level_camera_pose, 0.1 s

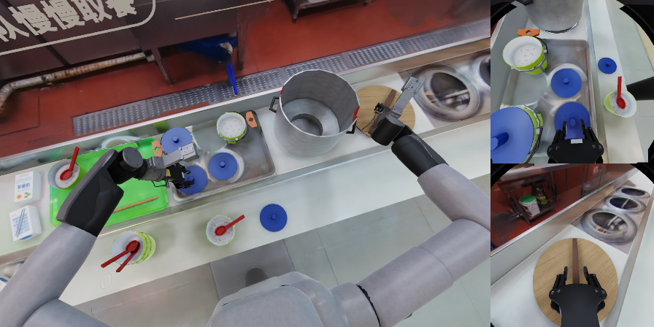R 554 777 507, 46 59 67, 82 0 -57, 40. L -202 794 232, 41 90 13, 32 0 -95, 36. Camera 845, 0 94 34, 100 0 0
R639694377546559567582500443040 L449699308541590513532500405036

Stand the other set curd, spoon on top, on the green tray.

R638694377546559567582500443040 L448695308540590514532500405036
